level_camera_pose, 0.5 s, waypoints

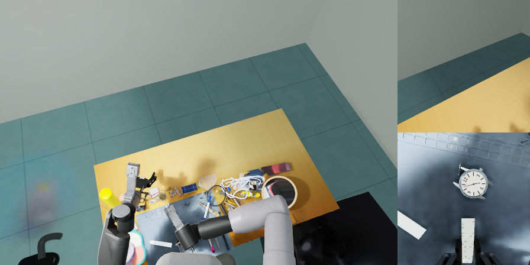R -38 1306 165, -4 100 6, 87 0 50, 15. L -212 1134 407, 12 57 82, 99 2 -16, 70. Camera 1325, 1 88 47, 100 -2 0
R491826291496600506587500550015 L447784352512557582599502484070

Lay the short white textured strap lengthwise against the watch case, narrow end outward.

R492820296494600505572501570000
